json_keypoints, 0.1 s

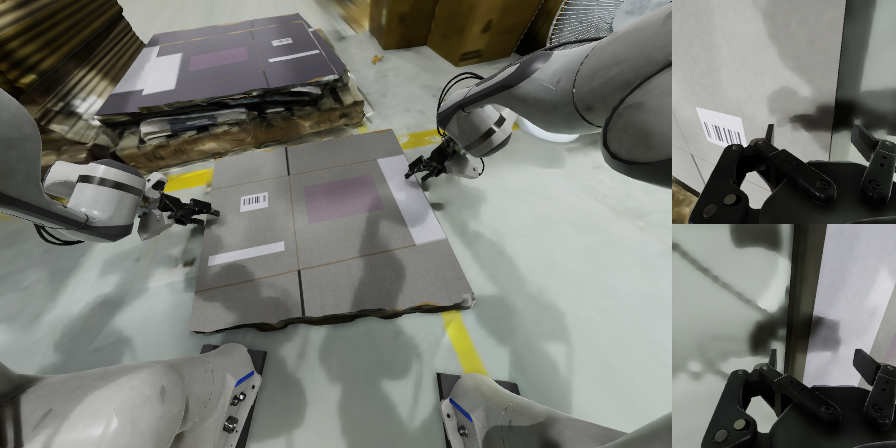R 681 -219 31, 2 46 -89, -28 85 44, 88. L 442 537 30, 25 -38 -89, -22 87 -44, 87. Camera 125 10 605, 49 9 -86, 10 -99 -5
{"right": {"points": [678.7, -274.7, 137.3, 696.3, -265.5, 7.3, 666.2, -173.5, 54.3]}, "left": {"points": [411.9, 582.7, 136.5, 430.5, 583.4, 6.3, 454.3, 490.0, 53.5]}}

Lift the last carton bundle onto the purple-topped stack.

{"right": {"points": [678.6, -274.7, 137.2, 696.2, -265.5, 7.2, 666.1, -173.5, 54.3]}, "left": {"points": [412.5, 583.7, 135.3, 430.7, 584.8, 5.1, 455.2, 491.5, 52.0]}}
